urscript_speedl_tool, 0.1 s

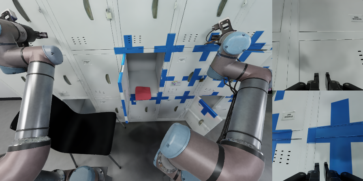R 506 266 664, 44 25 86, -89 8 44, 11. L -545 231 654, -17 41 90, -98 -12 -14, 15. Camera 982, -2 73 68, 100 2 0

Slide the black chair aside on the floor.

speedl(in_tool([-0.021, -0.029, -0.056, 0.00, 0.00, 0.00]), a=5) # right
rq_move(99) # right
speedl(in_tool([-0.015, 0.010, -0.070, 0.00, 0.00, 0.00]), a=5) # left
rq_move(89) # left
